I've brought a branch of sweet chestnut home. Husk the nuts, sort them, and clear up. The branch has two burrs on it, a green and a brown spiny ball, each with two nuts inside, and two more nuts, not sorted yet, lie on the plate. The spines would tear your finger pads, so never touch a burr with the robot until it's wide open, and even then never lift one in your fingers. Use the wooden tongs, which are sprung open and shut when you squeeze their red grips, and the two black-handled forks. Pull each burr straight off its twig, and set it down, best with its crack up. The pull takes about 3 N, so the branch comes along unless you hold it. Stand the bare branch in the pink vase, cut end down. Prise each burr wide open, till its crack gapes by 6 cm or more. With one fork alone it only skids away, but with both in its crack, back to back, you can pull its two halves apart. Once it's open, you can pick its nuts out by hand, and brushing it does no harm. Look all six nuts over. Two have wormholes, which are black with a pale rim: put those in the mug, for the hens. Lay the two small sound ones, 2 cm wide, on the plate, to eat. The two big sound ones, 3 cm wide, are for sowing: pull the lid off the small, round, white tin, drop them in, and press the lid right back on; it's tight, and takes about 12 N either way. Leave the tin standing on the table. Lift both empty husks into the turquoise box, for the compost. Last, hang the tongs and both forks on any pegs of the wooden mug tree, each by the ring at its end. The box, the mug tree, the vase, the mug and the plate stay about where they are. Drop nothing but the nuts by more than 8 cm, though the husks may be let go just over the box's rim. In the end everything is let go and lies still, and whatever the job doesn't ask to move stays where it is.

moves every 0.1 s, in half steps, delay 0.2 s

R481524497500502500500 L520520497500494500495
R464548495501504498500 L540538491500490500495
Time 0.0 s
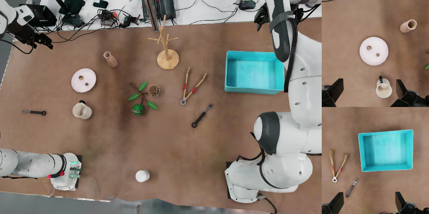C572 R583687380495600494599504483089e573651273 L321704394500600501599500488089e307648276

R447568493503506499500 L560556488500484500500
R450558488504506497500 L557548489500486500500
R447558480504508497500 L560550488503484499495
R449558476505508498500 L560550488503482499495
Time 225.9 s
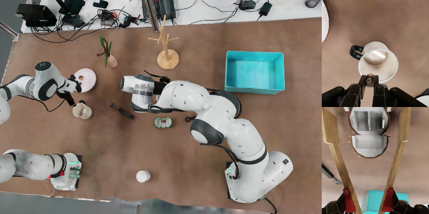C572 R483785359571570510483502599073e523684293 L324777340490597477561487422019e306644259

R497502496504506502500 L522538489503494495490
R497502496504506502500 L522536500504496493490
R497502496504506502500 L522536505504498493490
R497502496 L521538506504498493490
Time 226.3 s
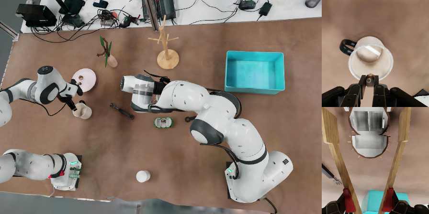C572 R483785359571570510484502599073e523684293 L323781335490596474564486425019e306644259

R497502496 L522538509504498493490
R497502496 L520538508504498493490
R497502496 L520536508504498493490
R497502496 L520530508504498493490
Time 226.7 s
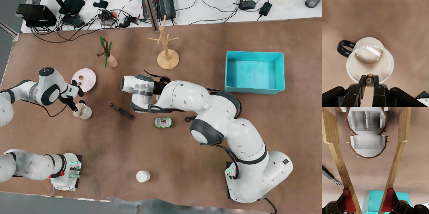C572 R483785359571570510485500599073e523684293 L323783334490596474564486425019e307644261

R497502496 L520524508503498495490
L520518508503498495490
L520516508504498493490
L521516511504498493490
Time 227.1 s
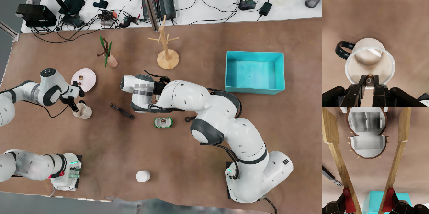C572 R483785359570571510486500599073e523684293 L324786334490596474564486425019e307645262

L521516511504498493490
L521516511504498493490
L520516510504498493490
L520516510504498493490
L517514506
L515512506
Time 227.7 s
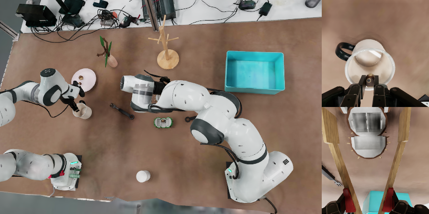C572 R483785359570571510486500599073e523684293 L324786335491596474565486425019e307645263

L513510505
L513510505
L513510505
L513510505
L513510505
L509510505
L504508502
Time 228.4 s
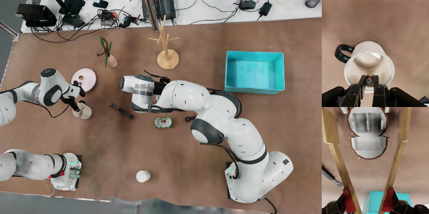C572 R483785358570571510486501599073e523684293 L326787335492597475565486425019e307645263

L499504502
hold
hold
hold
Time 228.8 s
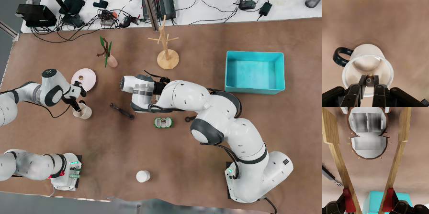C572 R483785358570570510486501599073e523684293 L326787335493597475565486425019e308645264

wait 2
R499498502500500500460 L497500501500502500515
R499498502500500500460 L497500501500502500515
R499498502500500500460 L500500500500500500515
R499500502500500500460 L500500500500500500507
R499500502500500500460
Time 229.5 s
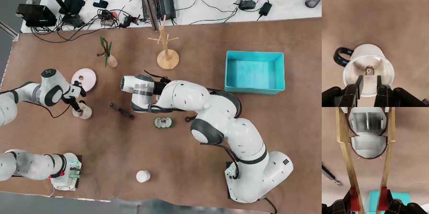C572 R483785358570570509486501599059e523684293 L326787335493597475565486425031e308645264

R500500500499500502460
R500500500
hold
R498500499
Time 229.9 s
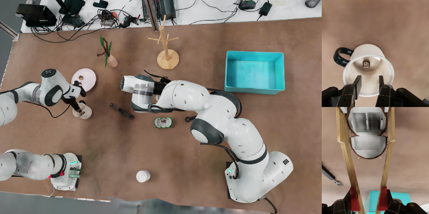C572 R483785358570570509486501599058e523684293 L326787335493597475565486425034e308645264

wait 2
R498474499 L503464499
R500450500 L505428498
R504428500 L527410496502496501500
R509412500 L548402491502492501500
R526418502 L570424482504486502500
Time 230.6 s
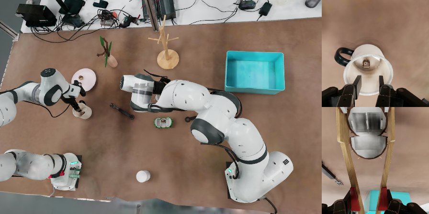C572 R483783359570571509487500599058e523684293 L327785336493597476565486425034e307645262

R543428504 L586450477503482504500
R556442504496498498490 L592472473502480505500
R576454501 L594486474502480505500
R590462499496500498490 L594492479502478505500
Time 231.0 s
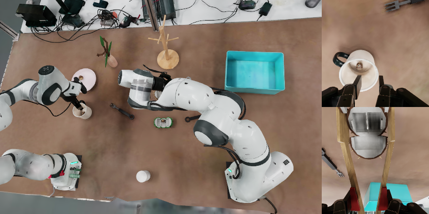C572 R485772360570571509488499599058e526679291 L337776335496598479568487428034e307644255

R599464499 L596494484503478504500
R580472498 L576496492503482504500
R580474501 L579500495504482502500
R583474500498496504490 L585502496504480502500
